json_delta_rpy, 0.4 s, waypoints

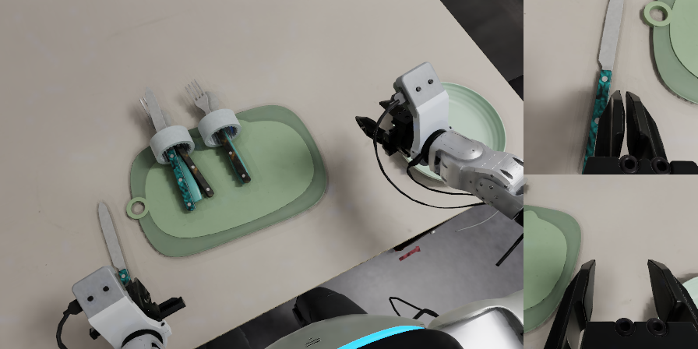R 322 -246 104, 85 17 -50, 19 -98 -1, 44. L 227 186 42, 75 6 -66, 11 -99 3, 4. Camera 86 39 675, 34 -14 -93, -38 -92 0

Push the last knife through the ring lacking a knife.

{"right": {"position": {"x": -0.2, "y": 0.0, "z": -0.2}, "rotation": {"roll": -0.1, "pitch": 0.0, "yaw": 0.0}}, "left": {"position": {"x": 0.0, "y": 12.0, "z": -1.5}, "rotation": {"roll": 1.5, "pitch": 0.0, "yaw": -2.8}, "grip": 0.31}}
